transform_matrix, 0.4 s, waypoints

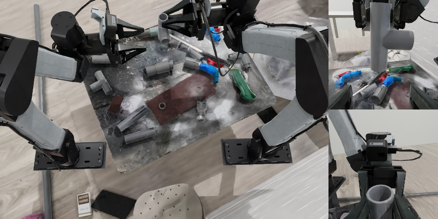R 299 -10 254, -11 99 0, 99 11 0, 24. L 290 62 187, 11 -99 0, -99 -11 3, 59. Camera -90 15 731, 31 -3 -95, -3 -100 2
right matrix: 0.002 0.994 -0.110 0.299 -0.001 0.110 0.994 -0.010 1.000 -0.001 0.002 0.254; gripper: 0.024
left matrix: 0.028 -0.994 0.107 0.290 0.002 -0.107 -0.994 0.062 1.000 0.028 -0.001 0.187; gripper: 0.059

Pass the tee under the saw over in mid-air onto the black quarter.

right matrix: 0.001 0.994 -0.110 0.299 -0.002 0.110 0.994 -0.010 1.000 -0.001 0.002 0.254; gripper: 0.000
left matrix: 0.025 -0.993 0.112 0.301 -0.005 -0.112 -0.994 0.000 1.000 0.025 -0.008 0.191; gripper: 0.052
